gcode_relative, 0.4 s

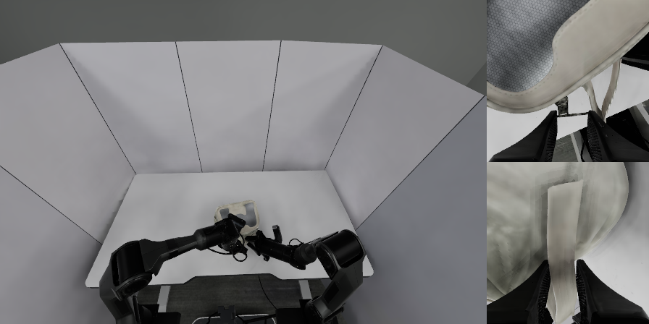R 244 -81 84, 47 75 -45, -43 -25 -87, 23. L 209 -2 118, 16 0 -99, -46 -88 -7, 28. Camera -89 -34 904, 70 -3 -71, -3 -100 1

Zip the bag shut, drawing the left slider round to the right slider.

T1 G91 G1 X-0.5 Y0.4 Z0.6 A0.0 B0.0 C0.0 S17.5
T2 G91 G1 X-0.9 Y-17.0 Z0.1 A-0.3 B0.4 C4.1 S16.8
